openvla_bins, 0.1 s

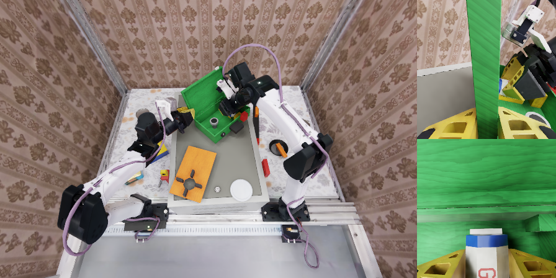R 77 -134 759, -34 9 94, 75 -58 33, 32. L -70 -111 700, 75 -59 32, 61 41 -68, 13. Camera 845, -3 -50 -87

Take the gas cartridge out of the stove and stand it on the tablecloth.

128 127 126 128 128 128 0 128 128 128 128 128 128 0
